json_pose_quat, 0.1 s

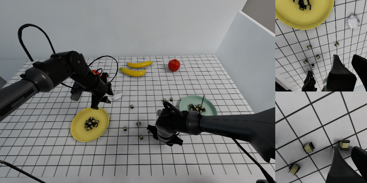R 213 -65 14, 13 -6 -99, -45 -89 -1, 30. L 332 165 167, 20 -22 -95, 95 -18 24, 30. Camera 28 33 583, 63 2 -78, 0 -100 -3
{"right": {"position": [0.213, -0.065, 0.014], "rotation": [0.013, 0.970, -0.233, 0.068], "gripper": 0.030}, "left": {"position": [0.332, 0.165, 0.167], "rotation": [0.151, 0.767, 0.624, 0.006], "gripper": 0.030}}

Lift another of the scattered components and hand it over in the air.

{"right": {"position": [0.214, -0.066, 0.014], "gripper": 0.026}, "left": {"gripper": 0.031}}
